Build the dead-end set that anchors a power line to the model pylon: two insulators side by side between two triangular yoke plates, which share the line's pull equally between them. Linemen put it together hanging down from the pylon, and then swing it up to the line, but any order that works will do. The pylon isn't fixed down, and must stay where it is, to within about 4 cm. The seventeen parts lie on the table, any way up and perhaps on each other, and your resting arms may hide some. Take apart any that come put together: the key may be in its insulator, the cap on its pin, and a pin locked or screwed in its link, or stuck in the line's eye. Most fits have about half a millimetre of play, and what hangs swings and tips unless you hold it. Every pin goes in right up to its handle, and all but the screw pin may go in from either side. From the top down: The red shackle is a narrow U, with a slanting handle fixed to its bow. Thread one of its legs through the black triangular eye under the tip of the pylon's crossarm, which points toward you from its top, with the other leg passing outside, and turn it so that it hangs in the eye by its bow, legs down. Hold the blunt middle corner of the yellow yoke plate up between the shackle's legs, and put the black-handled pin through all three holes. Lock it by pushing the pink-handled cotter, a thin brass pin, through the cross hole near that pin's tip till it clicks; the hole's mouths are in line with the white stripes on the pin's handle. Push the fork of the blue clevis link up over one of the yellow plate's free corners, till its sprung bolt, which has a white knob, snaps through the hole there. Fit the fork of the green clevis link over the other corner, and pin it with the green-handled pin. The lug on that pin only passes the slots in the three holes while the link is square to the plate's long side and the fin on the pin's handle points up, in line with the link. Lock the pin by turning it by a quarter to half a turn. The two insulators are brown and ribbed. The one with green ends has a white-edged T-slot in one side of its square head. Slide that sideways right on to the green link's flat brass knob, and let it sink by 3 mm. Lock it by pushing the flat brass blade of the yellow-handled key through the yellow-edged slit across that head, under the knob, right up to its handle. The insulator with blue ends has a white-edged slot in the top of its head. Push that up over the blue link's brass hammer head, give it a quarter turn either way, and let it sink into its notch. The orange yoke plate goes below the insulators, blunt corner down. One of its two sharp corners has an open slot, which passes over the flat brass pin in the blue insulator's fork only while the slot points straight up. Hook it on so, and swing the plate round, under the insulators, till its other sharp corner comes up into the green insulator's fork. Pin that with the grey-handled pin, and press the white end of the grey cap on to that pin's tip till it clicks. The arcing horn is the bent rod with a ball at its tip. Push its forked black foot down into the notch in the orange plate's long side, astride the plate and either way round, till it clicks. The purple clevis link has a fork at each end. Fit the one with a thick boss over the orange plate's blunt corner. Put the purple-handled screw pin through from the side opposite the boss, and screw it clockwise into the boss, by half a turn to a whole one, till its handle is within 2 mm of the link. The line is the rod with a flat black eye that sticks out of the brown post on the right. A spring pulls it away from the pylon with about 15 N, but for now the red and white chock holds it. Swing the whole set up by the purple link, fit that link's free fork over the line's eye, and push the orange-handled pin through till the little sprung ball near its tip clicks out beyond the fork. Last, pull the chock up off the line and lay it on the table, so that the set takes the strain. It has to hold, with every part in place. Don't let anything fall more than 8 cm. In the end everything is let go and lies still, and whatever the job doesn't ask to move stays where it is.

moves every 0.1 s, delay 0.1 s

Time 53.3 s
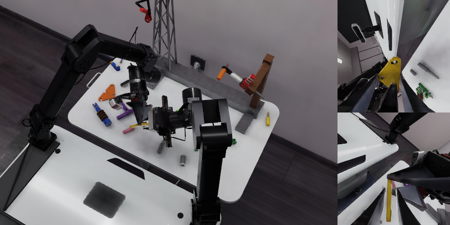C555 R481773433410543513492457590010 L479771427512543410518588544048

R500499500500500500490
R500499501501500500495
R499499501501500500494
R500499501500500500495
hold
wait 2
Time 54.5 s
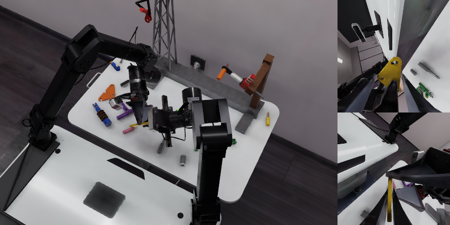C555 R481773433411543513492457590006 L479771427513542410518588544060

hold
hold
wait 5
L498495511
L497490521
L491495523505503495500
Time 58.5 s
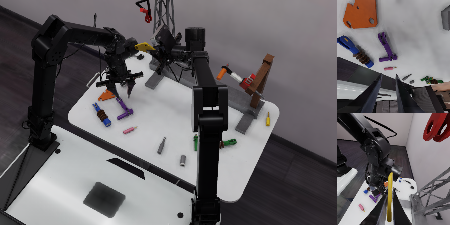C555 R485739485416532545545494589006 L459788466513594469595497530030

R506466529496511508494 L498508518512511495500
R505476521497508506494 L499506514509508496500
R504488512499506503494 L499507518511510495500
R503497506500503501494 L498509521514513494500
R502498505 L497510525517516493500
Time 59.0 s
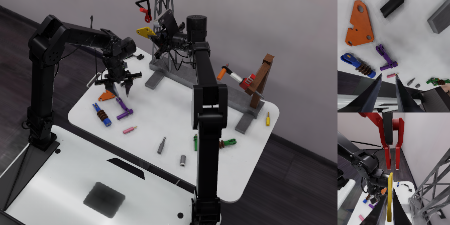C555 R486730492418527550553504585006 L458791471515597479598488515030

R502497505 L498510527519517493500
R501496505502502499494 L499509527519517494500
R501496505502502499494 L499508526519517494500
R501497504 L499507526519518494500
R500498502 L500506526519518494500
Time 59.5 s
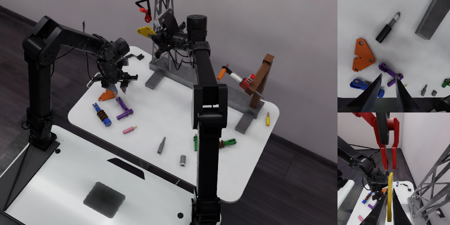C555 R486730493419528552554503584006 L455796480520598497597480486030

L501504525520517495500
L501502525520517495500
L501500524520517495500
L501499524520517495500
L503497522521517495500
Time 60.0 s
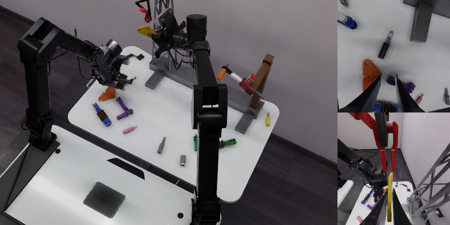C555 R486730493419527552555502584006 L453799487528595515588480457030

L503495522521516495500
L504494517515510496500
L505492515514510496500
L504492513514510496500
L504492513514510496500
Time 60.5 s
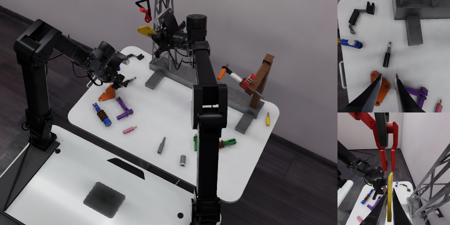C555 R486730493419527552555502584006 L452798493537588529576489436030

L504491513514509496500
L505489512514510496500
L505489512515510495500
L505490510512507496500
L505492508507504497500
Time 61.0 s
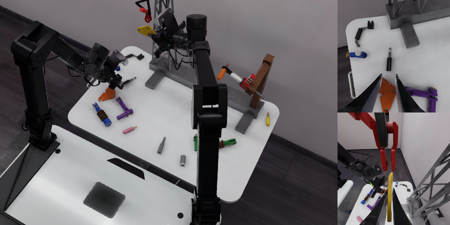C555 R486730493419527552555502584006 L452796496544582537567498426030

L505494507504502498500
L505495506503501498500
L504496505503501498500
L503496505503501498500
L503497504502501498500
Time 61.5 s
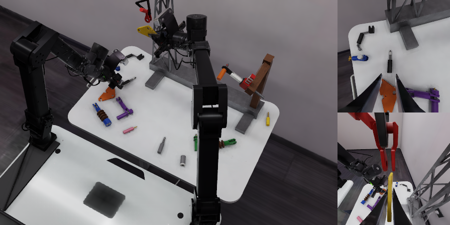C555 R486730493419527552555502584006 L453795497546580539566499425030

L502499502
hold
hold
hold
L503509504
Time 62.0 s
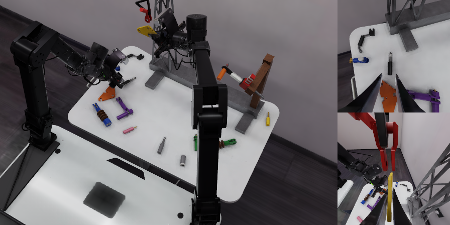C555 R486730493419527552555502584006 L453795497547579539566499425030

L505517506501500499500
L504516505
L504512505
L504511504
L503511503
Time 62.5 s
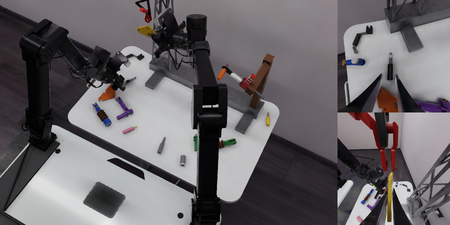C555 R486730493419527552555502584006 L455801499547579540566499425030

L503508503
L503507502
L502505502
L502505501
L502506502
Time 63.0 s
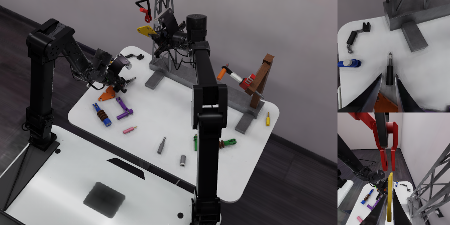C555 R486730493419527552555502584006 L456805500547578540565499424030

L502506502
L502503501
hold
hold
hold
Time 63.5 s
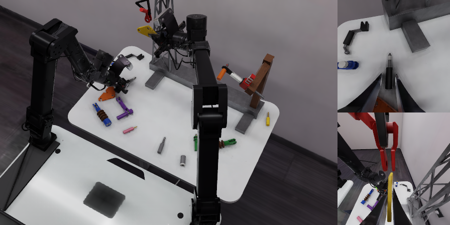C555 R486730493419527552555502584006 L456807501548578540565499424030

L499501500500499500469
L499501500500500500469
L499500500500500500482
L499501500500500500487
L499501499500500500487
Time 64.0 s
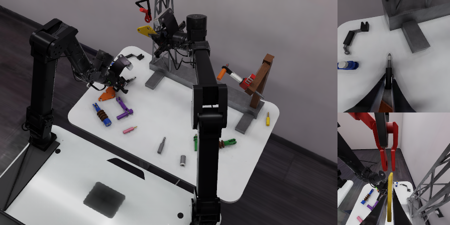C555 R486730493419527552555502584006 L457807501548578540565499424014

L499500499500500500487
L499500500
L499501500
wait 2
L496487496
L493474493
L492465493
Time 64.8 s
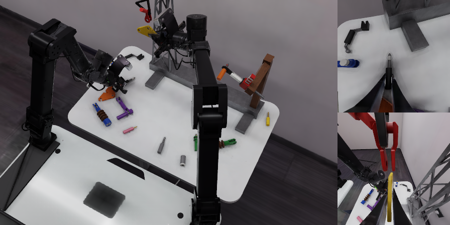C555 R486730493419527552555502584006 L455803500547578540566499425014

L492465493
L496470488497498499490
L502472485494495497490
L509465483492493494490
L513455483492492493490
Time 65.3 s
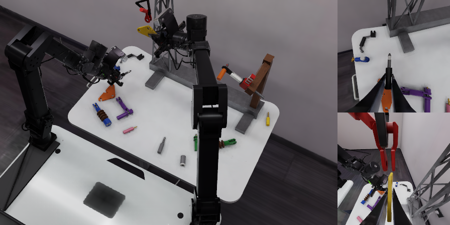C555 R486730493419527552555502584006 L454789495548579539568494427014

L516446484493492492490
L516445483492493492490
L514445482493493492490
L512445481493494492490
L511444481494494492490
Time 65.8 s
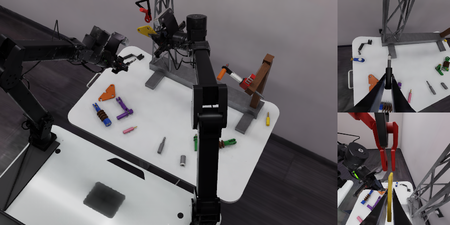C555 R486730493419527552555502584006 L462762486555575536573477436014

L511443481495494491490
L510443482495494491490
L510443483495493491490
L510443485495492491490
L511442485495492490490
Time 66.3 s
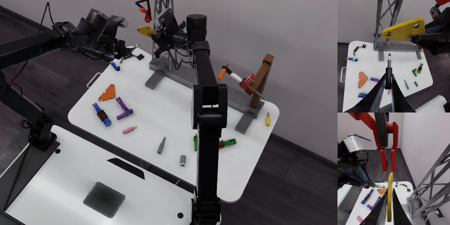C555 R486730493419527552555502584006 L469735478563569535574462444014

L515442490496491489490
L519443493496489488490
L513465498497492492490
L504487501498495497490
hold
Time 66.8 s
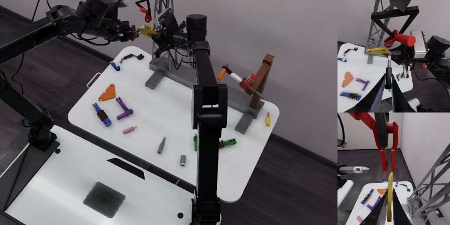C555 R486730493419527552555502584006 L475715474568562538572449454014

L500498502
L500495502
L500495502
L500496502
L501497501
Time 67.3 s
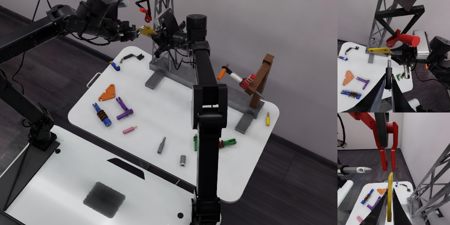C555 R486730493419527552555502584006 L475715475567563539574449455014

L501498501
hold
hold
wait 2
R501496500
R501492501500499500494
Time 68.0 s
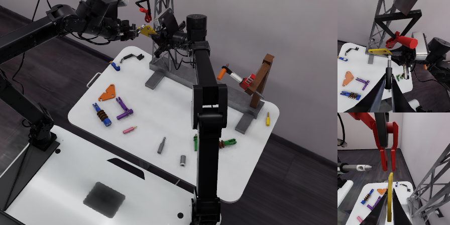C555 R486730493419527552555502584006 L475715475567562540573449455014

R501490501500499499494
R500491499
R500496498
hold
hold
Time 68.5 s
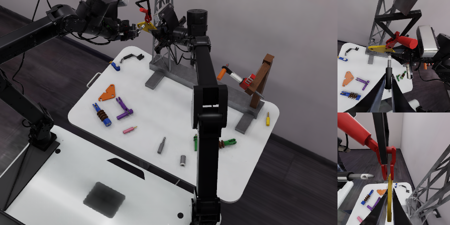C555 R487725494419528552555501584006 L475715475568562540573449455014

hold
hold
hold
hold
hold
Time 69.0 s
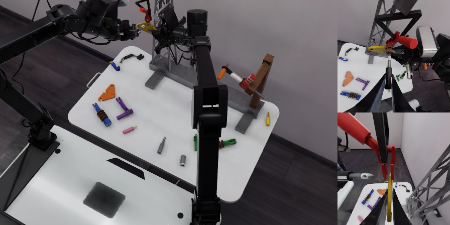C555 R487726494419528552555502584006 L475715475568562540573449455014

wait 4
R500499500
R500498500
R500497500
R500497500
R500497500
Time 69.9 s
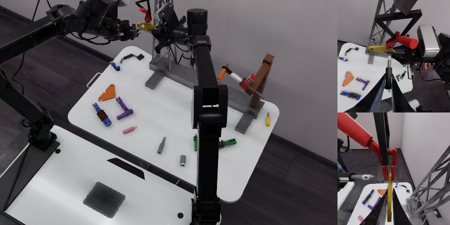C555 R487725494419528552554502584006 L475715475567562540573449455014

R500495500
R499492499
R499490499
R500490499
R500494500
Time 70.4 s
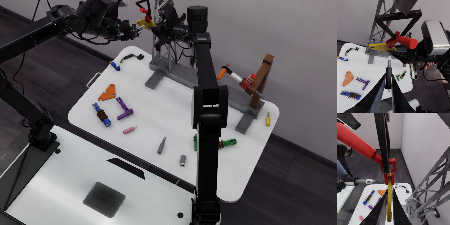C555 R487721494419528552554501584006 L475715475567562540573449455014

hold
hold
hold
hold
hold
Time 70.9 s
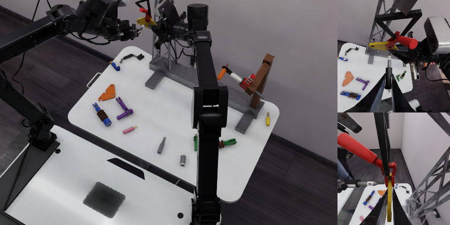C555 R487720494419528552554502584006 L475715475567562540573449455014

L501499502
L502499505
L502498506501500499490
L502496507
L503495506502501499490
L503496505
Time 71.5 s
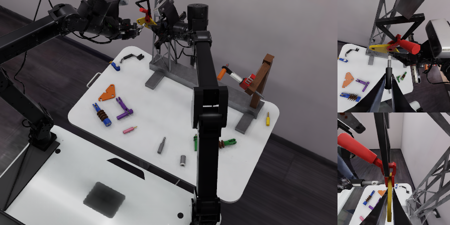C555 R487720494419528552554502584006 L476715477567562540574449455014

L502496503
L501496501
L500496500
L500496500
L500497500
L500497500
L500498500
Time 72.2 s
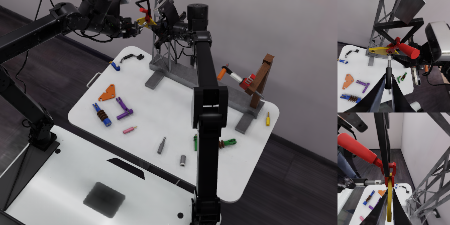C555 R487720494419528552554502584006 L477715478567562540573450454014

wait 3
L500499501
L500499502
L501499502
L502501502
L502501502
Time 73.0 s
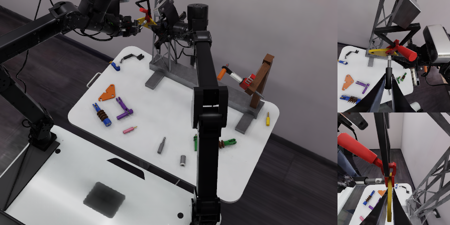C555 R487720494419528552554502584006 L477714479568561541573449454014

L501501502
L501501502
L502500502
L502500502
hold
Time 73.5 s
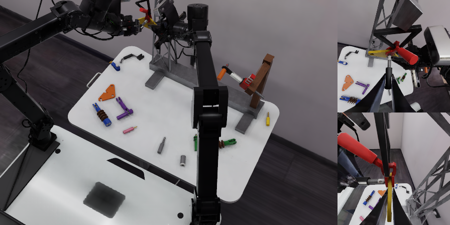C555 R487720494419528552554502584006 L477714480568561540573449454014

hold
hold
L502500503
L504500507
L506500509
L506500509
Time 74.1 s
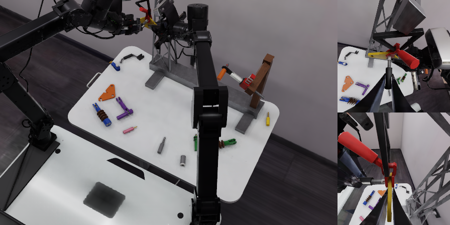C555 R487720494419528552554502584006 L478714481568562540573450454014

L506499508
L505499507
L504499506
L504499505
L505499506
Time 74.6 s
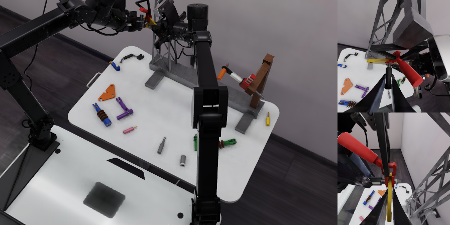C555 R487720494419528552554502584006 L481714485567562540573450454014

L505499506
L503499503
hold
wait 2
L501499500501500499515
L501499500501500499515
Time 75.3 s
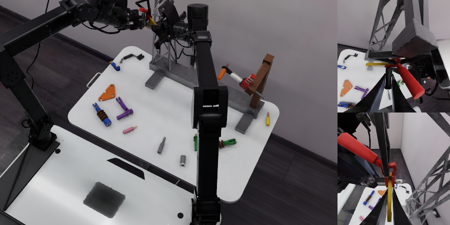C555 R487720494419528552554502584006 L482714486567562540573450454014

L501500501501500499512
L499502500
L498502499
hold
hold
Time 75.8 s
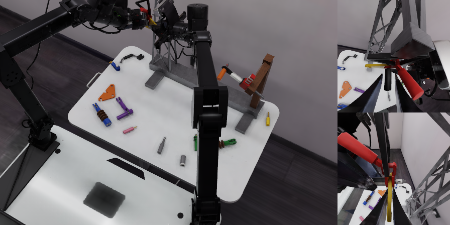C555 R487720494419528552554502584006 L482714487568561541573449454027

L490488499
L481475498
L475485502503504505500
L474505506505509510500
L475523510506512515500
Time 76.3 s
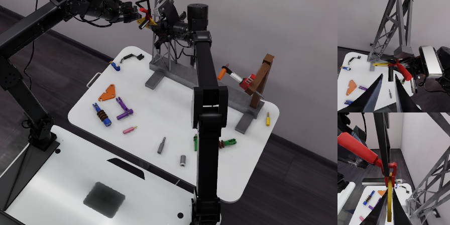C555 R487720494419528552554502584006 L475708488568561541573452451027

L475525510508514516500
L478524511509516515500
L480524512508517515500
L483524514508518515500
L485524514508518515500
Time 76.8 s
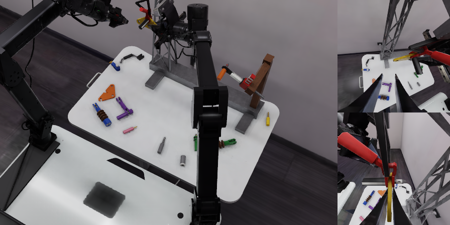C555 R487720494419528552554502584006 L464718494561571535569475432027

L487522515508518514500
L489522516508518513500
L490524518508518513500
L491524518507518513500
L492524519507519513500
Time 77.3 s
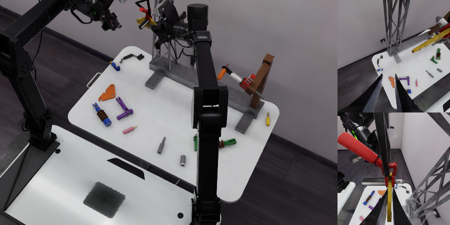C555 R487720494419528552554502584006 L456730504552580529549500413027

L493526518506519513500
L493528518506519513500
L494528518505519512500
L493530519505518513500
L493531519505518513500
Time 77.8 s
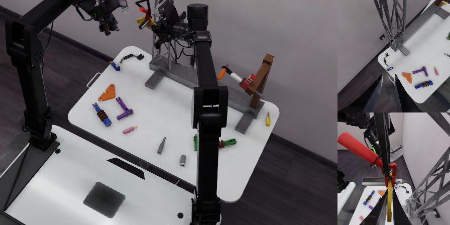C555 R487720494419528552554502584006 L454742512545586523524514404027

L492532517504519514500
L492533516503519514500
L492535515502519513500
L492536514502519513500
L492536512502519513500
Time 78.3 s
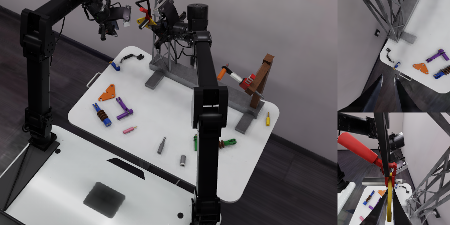C555 R487720494419528552554502584006 L451757521533593517491521403027

L492535510501519513500
L492535509500519513500
L491536507499519513500
L491537505498519513500
L491536503498519513500
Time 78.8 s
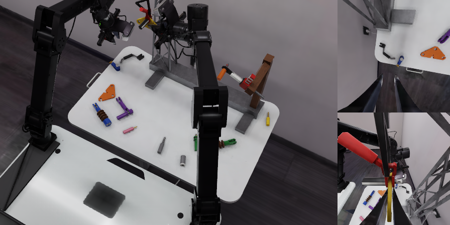C555 R487720494419528552554502584006 L447774527520597511460518410027

L493523500498512509500
L493520499498511508500
L494519499498512507500
L494522498497512508500
L495515497497508506500
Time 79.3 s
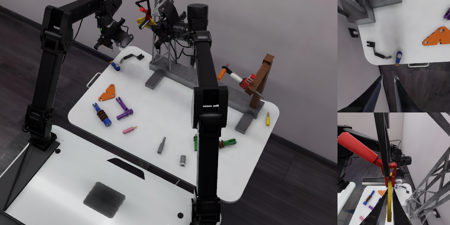C555 R487720494419528552554502584006 L444785529509599506440510421027

L496511497498506505500
L496511496498506504500
L496512496497506504500
L496511496497505504500
L496510496497505504500
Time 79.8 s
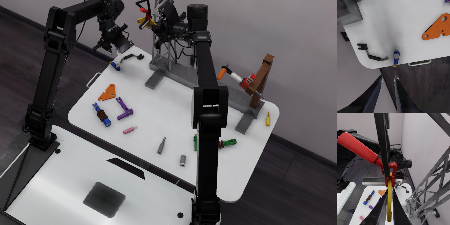C555 R487720494419528552554502584006 L443790529504600504432506427027

L496509496498505504500
L496509495497505504500
L496508495498503504500
L497505495498502503500
L498502496498501502500
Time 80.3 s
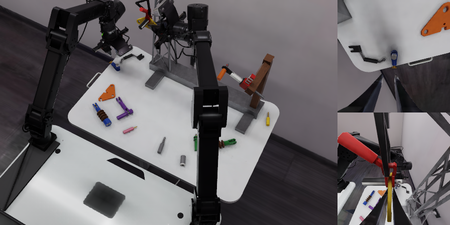C555 R487720494419528552554502584006 L442793529501600503427503432027

L498502496
L498502496
L498502495
L498502496
L499501498
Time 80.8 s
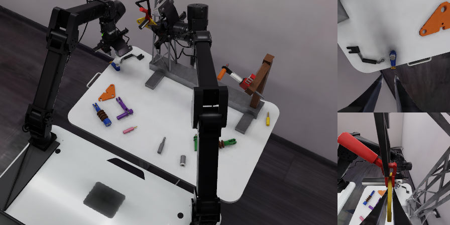C555 R487720494419528552554502584006 L442794528500600502427501432027

hold
hold
hold
hold
L499511498
L498520496500499501500
